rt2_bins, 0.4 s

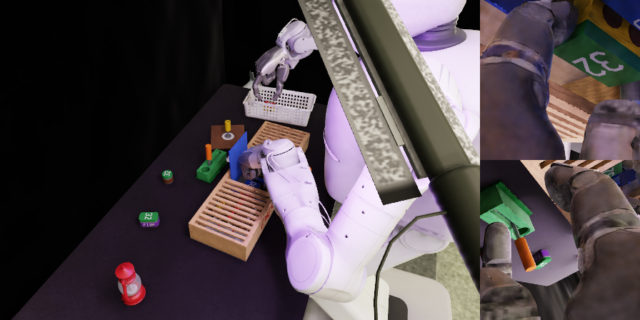R 419 -243 170, -12 32 -94, -94 -34 0, 35, tips -50 -72 200, -47 -116 200, -26 -77 96, -5 -81 91, 14 -87 80. L 347 -12 47, 2 -28 -96, 99 -13 6, 41, tips -45 71 198, -45 123 198, -22 72 103, -2 75 100, 16 82 88. Camera 82 756 804, 30 -69 -66, -91 -40 1

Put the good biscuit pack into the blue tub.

0 128 128 128 128 128 128 151 128 128 128 128 128 128 128 128 128 128 128 128 128 128 128 127 127 124 128 128 125 195 128 128 128 128 128 128 128 128 128 128 128 128 128 128 128
